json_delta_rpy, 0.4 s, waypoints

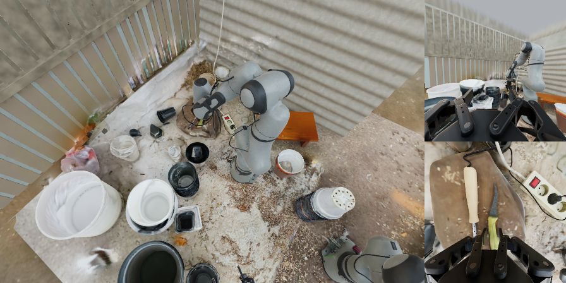R -25 -756 103, 2 -1 -100, -36 93 -1, 34. L 435 -70 426, -32 -94 10, -95 32 1, 88. Camera 416 -161 1224, -31 -34 -89, -74 67 0

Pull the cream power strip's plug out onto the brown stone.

{"right": {"position": {"x": -8.2, "y": 7.5, "z": 42.2}, "rotation": {"roll": -0.2, "pitch": -0.1, "yaw": 0.6}, "grip": 0.38}, "left": {"position": {"x": 0.0, "y": -0.1, "z": 0.1}}}
